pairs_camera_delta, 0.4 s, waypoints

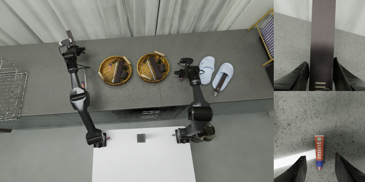R 329 -116 1040, 7 -2 100, 99 10 -7, 34. L -443 -300 1063, -23 -46 86, 94 -33 8, 27. Camera 1017, -3 -33 -94

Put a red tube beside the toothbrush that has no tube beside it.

R: position x=+1 y=+16 z=+51 rotation rx=+0.1 ry=+0.2 rz=+0.0 grip=+1 | L: position x=+0 y=+0 z=+0 rotation rx=+0.1 ry=-0.1 rz=+0.0 grip=-2
